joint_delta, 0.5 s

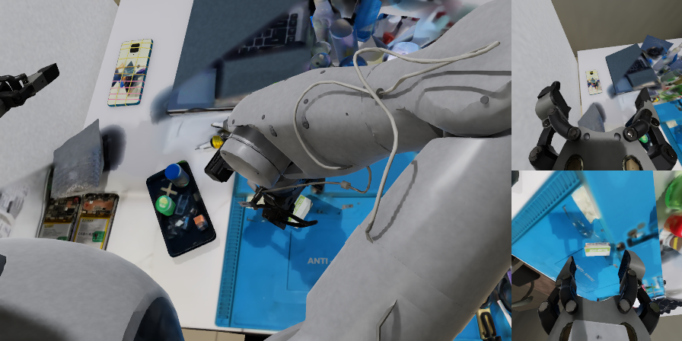R joints 30 -55 -48 -118 7 11 46, 318 -140 48, 5 10 -99, 89 -45 0, 81. L joints 84 -83 -102 -138 68 -8 -66, 459 260 273, 93 -17 -34, -17 -99 3, 121. Camera 16 -337 820, 40 30 -86, 13 -95 -27

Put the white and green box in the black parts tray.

R477493490510486507483493
